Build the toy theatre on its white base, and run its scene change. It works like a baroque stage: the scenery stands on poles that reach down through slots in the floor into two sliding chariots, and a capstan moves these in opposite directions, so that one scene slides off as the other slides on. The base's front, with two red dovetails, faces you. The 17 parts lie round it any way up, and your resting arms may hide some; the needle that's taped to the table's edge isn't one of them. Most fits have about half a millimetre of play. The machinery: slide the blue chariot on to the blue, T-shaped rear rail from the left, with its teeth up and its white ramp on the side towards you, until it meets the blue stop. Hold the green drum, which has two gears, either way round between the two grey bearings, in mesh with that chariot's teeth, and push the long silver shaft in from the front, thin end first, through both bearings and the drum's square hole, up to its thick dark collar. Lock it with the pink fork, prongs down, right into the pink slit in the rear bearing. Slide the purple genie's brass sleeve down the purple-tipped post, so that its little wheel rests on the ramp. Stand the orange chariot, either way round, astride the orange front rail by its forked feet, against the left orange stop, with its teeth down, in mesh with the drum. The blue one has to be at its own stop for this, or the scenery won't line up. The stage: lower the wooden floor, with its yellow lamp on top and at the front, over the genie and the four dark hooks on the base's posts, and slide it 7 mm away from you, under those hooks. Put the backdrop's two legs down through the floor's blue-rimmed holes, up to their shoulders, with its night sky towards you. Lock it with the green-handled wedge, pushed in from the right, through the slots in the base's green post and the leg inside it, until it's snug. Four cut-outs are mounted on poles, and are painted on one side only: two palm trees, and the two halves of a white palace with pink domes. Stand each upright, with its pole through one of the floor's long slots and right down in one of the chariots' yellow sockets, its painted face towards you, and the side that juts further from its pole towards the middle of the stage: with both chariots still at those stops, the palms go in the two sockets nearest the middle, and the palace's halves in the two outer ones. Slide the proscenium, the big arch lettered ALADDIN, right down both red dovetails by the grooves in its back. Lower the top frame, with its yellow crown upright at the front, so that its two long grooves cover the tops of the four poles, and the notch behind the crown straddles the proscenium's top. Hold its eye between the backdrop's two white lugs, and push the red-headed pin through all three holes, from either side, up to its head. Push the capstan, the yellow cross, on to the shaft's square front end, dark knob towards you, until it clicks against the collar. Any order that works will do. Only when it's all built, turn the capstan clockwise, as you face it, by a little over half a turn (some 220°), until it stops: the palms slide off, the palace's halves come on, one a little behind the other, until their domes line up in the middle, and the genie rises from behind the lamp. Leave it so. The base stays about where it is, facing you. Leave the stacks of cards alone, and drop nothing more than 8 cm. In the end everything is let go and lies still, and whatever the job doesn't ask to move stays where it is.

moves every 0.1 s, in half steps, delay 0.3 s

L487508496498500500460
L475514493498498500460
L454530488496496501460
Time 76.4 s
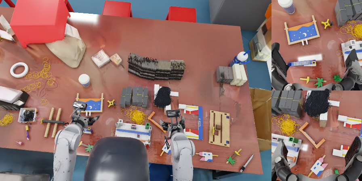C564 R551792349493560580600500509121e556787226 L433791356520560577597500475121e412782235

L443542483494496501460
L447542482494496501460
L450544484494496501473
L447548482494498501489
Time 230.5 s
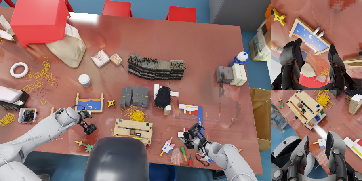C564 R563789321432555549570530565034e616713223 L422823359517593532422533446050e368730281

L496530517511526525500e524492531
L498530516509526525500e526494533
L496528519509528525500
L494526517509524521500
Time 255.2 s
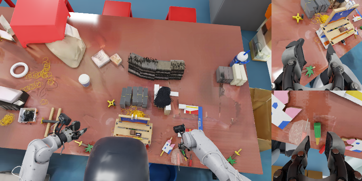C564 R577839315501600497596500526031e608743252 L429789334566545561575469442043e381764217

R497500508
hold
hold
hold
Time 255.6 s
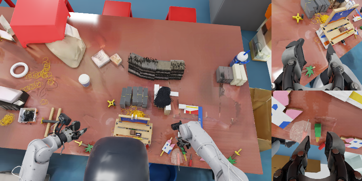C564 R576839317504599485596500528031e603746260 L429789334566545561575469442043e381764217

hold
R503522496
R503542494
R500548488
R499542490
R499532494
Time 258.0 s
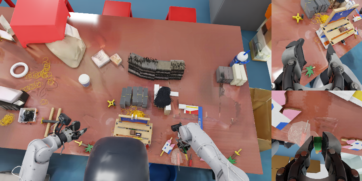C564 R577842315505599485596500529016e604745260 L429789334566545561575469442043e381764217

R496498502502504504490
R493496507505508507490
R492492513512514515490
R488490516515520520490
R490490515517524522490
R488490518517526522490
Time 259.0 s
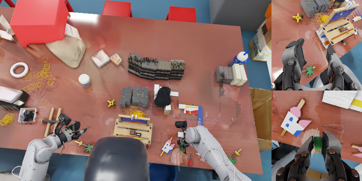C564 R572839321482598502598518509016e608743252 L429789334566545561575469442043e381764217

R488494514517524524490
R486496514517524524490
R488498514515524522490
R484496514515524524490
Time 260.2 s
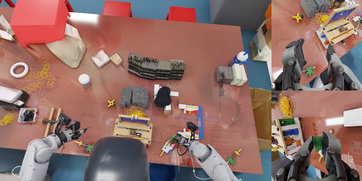C564 R562834334453568556570567478016e611743238 L429789334566545561575469442043e381764217

R480504515515524524490
R480502517515524524490
R480504517517526526490
R478504517517526526490
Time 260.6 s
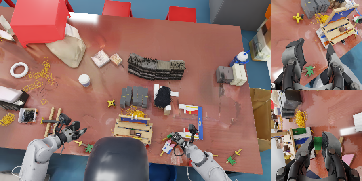C564 R559833338454552572554581476016e609748237 L429789334566545561575469442043e381764217

R478506515515524524490
R478504519517524526490
R480504519517526526490e450562490
R478508517517526526490e444562491
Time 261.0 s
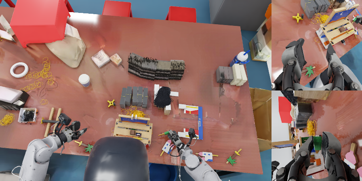C564 R556833342461534586534592479016e604756236 L429789334566545561575469442043e381764217

R478506517517526526490
R478508517515524524490
R483506512510514515490
R485506508505508509490
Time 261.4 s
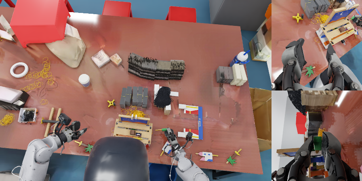C564 R553833346473516595514598488016e595767235 L429789334566545561575469442043e381764217

R491504507505508505490
R485502508505508507490
R485502508505506507490
R487502508505504505490
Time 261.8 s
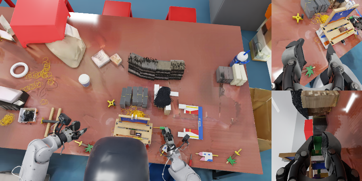C564 R550834348481508598504600493016e588773236 L429789334566545561575469442043e381764217

R487502506e477516493
R490500503e483512490
hold
hold
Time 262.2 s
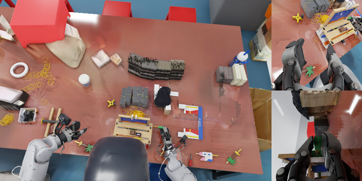C564 R548834349484504599500600496016e583776236 L429789334566545561575469442043e381764217

hold
hold
R492500501
R486500502
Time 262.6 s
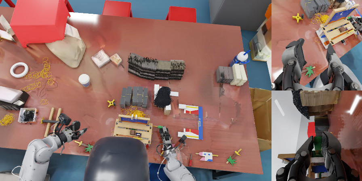C564 R547834349485504599499600496016e582777235 L429789334566545561575469442043e381764217

R488500502500498500490
R490500501
R492500503
R492500503
R492498501
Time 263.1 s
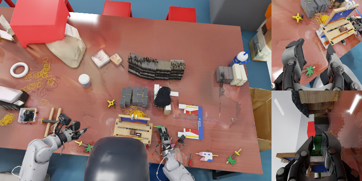C564 R545835349484504599500600496016e581778235 L429789334566545561575469442043e381764217

R490498501
R486498502e487508492
R486498502e487508492
R494500501
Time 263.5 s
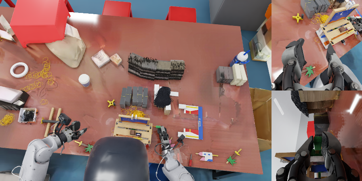C564 R544835349484504599500600496016e580778235 L429789334566545561575469442043e381764217

hold
hold
hold
hold
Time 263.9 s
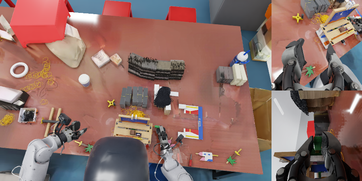C564 R542835350484504599500600496016e579779235 L429789334566545561575469442043e381764217

R486498502
R474498503
R476498503500498500490
R478498503
R480498501
R478496501500498502490
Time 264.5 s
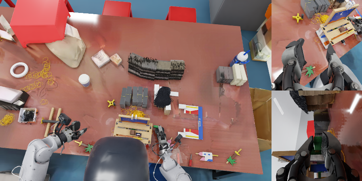C564 R540835350484504599500600496016e577780235 L429789334566544561575468442043e381764217

R476496501
R476496501
R472496502
R470494500500494500490
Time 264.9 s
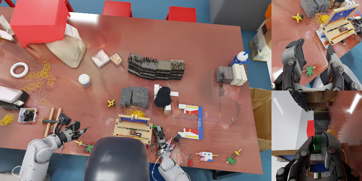C564 R538835350484504599500600496016e577780235 L429789334566544561575468442043e381764217

R468494500500494502490
R472496500500494502490e489506493
R475496497e489506493
R477496497
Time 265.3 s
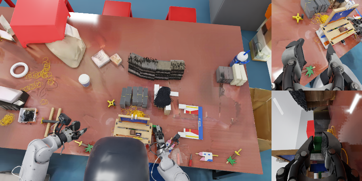C564 R537835350484504599500600496016e576780235 L429789334566544561575468442043e381764217

R481496496
R481496496
R481496496
R481496496
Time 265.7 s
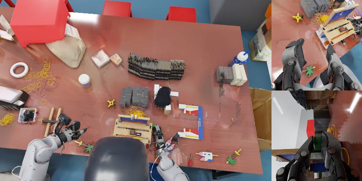C564 R536835351484504599500600495016e575781235 L429789334566544561575468442043e381764217

R482496498
R484496498
R484496498
R484496498
R484496498
R484496498
R484496498
R484496498
R484496498
R484496498
R484496498
R492498499500498500490 L498504498499506504485
R500500500500500500490 L496506499499510506485
R500500500500500500514 L490514499500516514491
R498500500500500500512 L485520496501522520500
R499498494500500500510 L481526496499526526500
R506500487 L479530497500528528500
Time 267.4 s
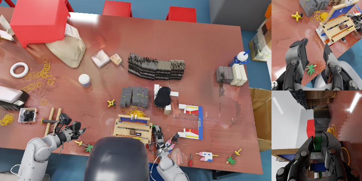C564 R535834351483505599500600495016e575781235 L428790334567547557573471438029e378762219

R514500468 L481530496499528526500
R518498453 L479532497499528526500
R523488447499494494510 L479534497499528526500
R529478446500488488510 L479534497499526526500
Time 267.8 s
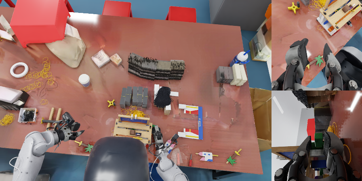C564 R534834350483504598499600496025e575781234 L425795333568558545565482426029e372759225

R539464459501480480508e568454463 L481534496500528528500e465458543
R544456468503476475500e573444473 L481534496500528528500e463452545
R552448477505474475500 L477538493500528528500
R547452476503472473500 L479540495499528526500
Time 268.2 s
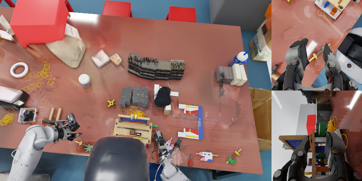C564 R537830339476505597505600496032e584775227 L421803331563572530550493414029e367754234

R548454478503472473500 L481538496499528526500e485474542
R548456478503472473500 L482536498501528526500e485470544
R548458480505472473500 L479540495499530526500
R546458480505472473500 L481542494499528526500
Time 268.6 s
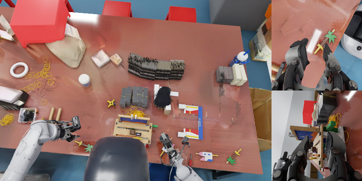C564 R542822334460507591519598501033e596765224 L417810330554582519534500406029e363749241

R546460480505472473500 L482540498499528526500
R546460480505470473500 L481540494499530526500e489454554
R546462482505470473500 L477542497500528528500
R546464482505472473500 L477544497500528528500
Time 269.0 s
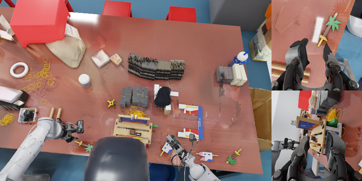C564 R549814329444514581535593509033e608750225 L414818329541591510514505401029e361745249

R542468485505474473500 L481544496499528524500
R537474487503478477500 L483538496499526522500
R528480495504486485500 L486526500500518516500
R520488499503492492500 L494520501502514512500
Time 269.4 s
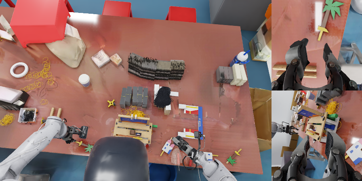C564 R556807323430523568547586520033e614736227 L410827327524597503492505400029e360739259

R514492500501496494500 L492522499500512512500
R514492502501498496500 L496520499499512510500
R510492503501498496500 L494516501501510508500
R510494503 L496512501501508506500
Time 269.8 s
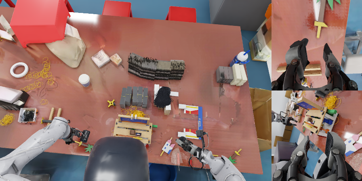C564 R560804321425530559553580528033e615729228 L406833327511599500478503402029e362737265

R509494505 L498508498499504504500e502488518
R506496503 L498508500499504504500e503486520
R504496503 L494510503501506506500
R504496503 L494512503501508508500
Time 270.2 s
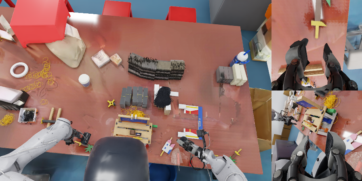C564 R561804320425532558555579529033e616728228 L405837326505600499471501404029e363737268

R504496503 L500508500
R504496503 Le502488512
R504496503 Le499486510
R504498503 L498498502
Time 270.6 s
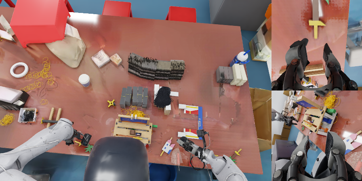C564 R562804320425532558555578529033e616727228 L404839326501600499468499405029e364736271

R502498502
hold
hold
hold
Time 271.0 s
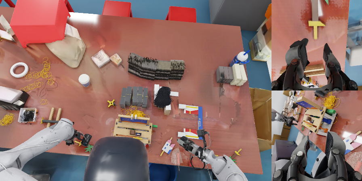C564 R562803320425532558555578529033e616727228 L405839326501600499467499406029e364735272

hold
L500506502
L500514502
L500528500
L499540496
L499544494e513504521
L501540496500500502500e513500523
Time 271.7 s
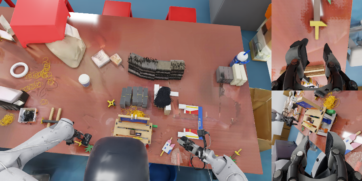C564 R562803321425532558555578529033e616727228 L404841327501600499467500406029e365735273

L498526500
L500520500
L500512500
L502508498
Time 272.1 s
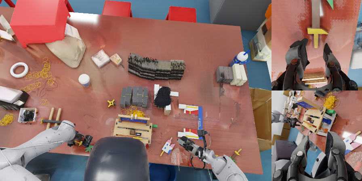C564 R562803321425532558555578529033e616727228 L404849326500600499467499405029e367736276

L502504498500500500472e501490510
L502504498500500500472e501490510
L499504494498502500484
L501502496500502500495
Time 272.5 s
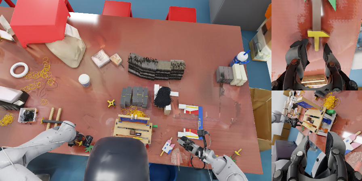C564 R562803321425532558555578529033e616727228 L404850327500600500467500405029e368737277

L501502496500500500495
L501502496498500500495
L501490496
L499478496
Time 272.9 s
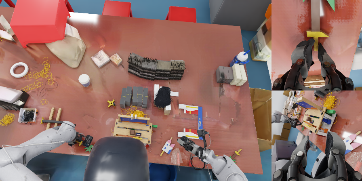C564 R562803321425532558555578529033e616727228 L404851327500600500467500405006e368736278

L502458502
L502446504
L504464503
L502486504e496484502
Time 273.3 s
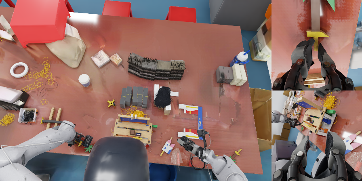C564 R562803321425532558555578529033e616727228 L404848326500600499468499405006e367735277

Le501490506
hold
L504500499
L504500498
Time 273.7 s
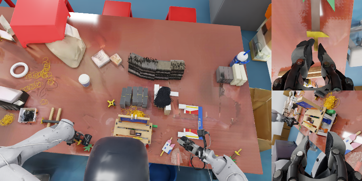C564 R562803321425532558555578529033e616727228 L404842326500600499468499405006e365731276

L504500499
L504500499
hold
hold
hold
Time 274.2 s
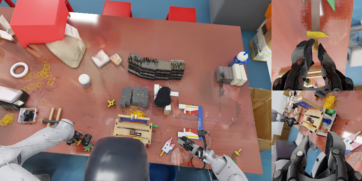C564 R562803321425532558555578529033e616727228 L404842326500600499468499405006e365731277

R492494503496502501492 L506494501503498496495
R482488504492504503492 L511488505507496491495
R463476507483508506493 L517478510512492484495
R449468510473512509500 L522472511516488480495
R435462510471514512500 L526468513517484476495
R433464512471516514500 L528468513519484473495
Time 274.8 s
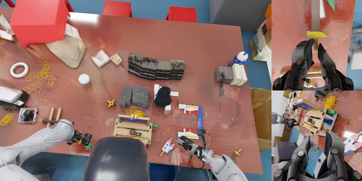C564 R560802322426533559555580523028e616725229 L406840327505600503470505405006e364730275

R431464511470516514500 L528468513519484473495
R431464513470516514500 L528470511519484475495
R429464513471514514500 L528472513519482473495
R429464515471516514500 L530472510519484473495
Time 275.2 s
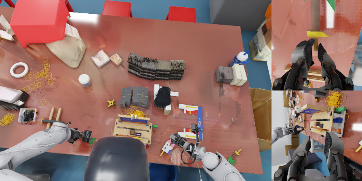C564 R550797324430539560550587501028e617721229 L411834331520597516481520404006e360726269

R429464515472516516500 L528474511519484473495
R427464515472516516500 L530474510519484473495
R427466515472516516500 L528478511519484473495
R426464517472516518500 L529478508517484474495
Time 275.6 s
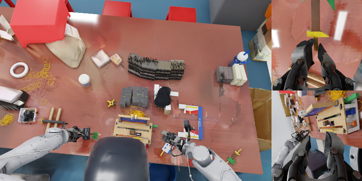C564 R537791327435549558539587471028e616726230 L418827335536586536501538408006e357724263

R426466517472516518500 L529480508517484474495
R424464518474516515500 L529480508517484474495
R424466518472516516500 L531484508517484474495
R424466518472516518500 L533484508519484473495
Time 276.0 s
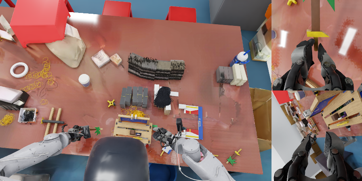C564 R525787330438557554526580446028e612740233 L424821340546571553521549416006e356723261

R424468520472516518500 L533486506519484473495
R424472518472516516500 L529488508517484474495
R423474516472516516500e451526579 L529490508517486474495
R425476515472516516500e457510578 L530488512517486474495
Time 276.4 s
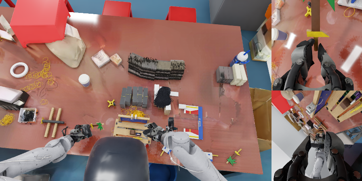C564 R512783333440563549510567427028e602757243 L430816343551552569541555428006e357727261

R432480517471516512500 L530490512517484474495
R427480515471516514500 L530488512519484473495
R425480515470516516500 L530492510517484476495
R427484515470516516500 L528496511517484478495
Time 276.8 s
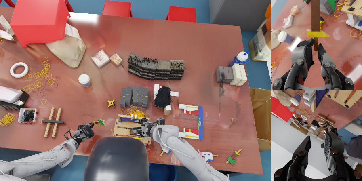C564 R500780335440567544495552414028e593763256 L435812346551534579557555439006e359733262

R429486515470516514500 L521498507512490482495
R427488511470516514500 L515504504507494489495
R429488513471514514500e452486550 L502502504503496496495e508522485
R437490510473512513500e466478547 Le502516484
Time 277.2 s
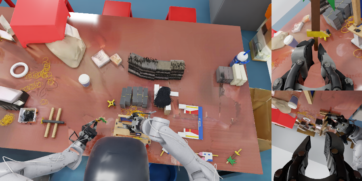C564 R486778338438570536476527407028e579766269 L442809349545512589574550456006e365744264

R459492511483510506500
R465496506487508506500
R466498504487506506500
R470500504487506506500e491482523
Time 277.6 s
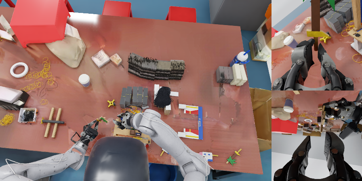C564 R474776341436571528464505407028e570765277 L443809350543509590577548458006e367748262

R474498503491504505500e501476522
R485500506494504501500
R491500505 Le500508486
R486498502496502502500 Le500510484
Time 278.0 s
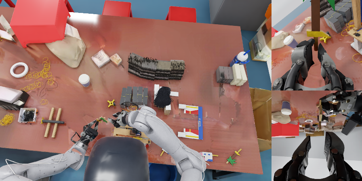C564 R468776341434571525460494409028e566763281 L442809350543509590577548458006e367749262

R484500502494502503500e500486512
R482500502492502503500e500482516
R490502503
R496500502
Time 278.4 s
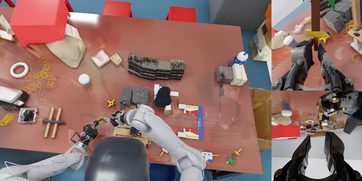C564 R467776342434571524458491410028e566762282 L443809349543509590577548458006e367749260

R496500499
R496498501
R496498501
R496498501
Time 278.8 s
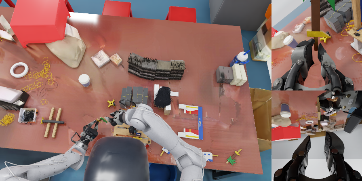C564 R465776342433571522457488411028e566760284 L442809349543509590577548458006e367750260

R496500499
R496500499
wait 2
R486512502
R476522503504500499500
R478522501
R482520500
R484516504
R486516502
R490510499
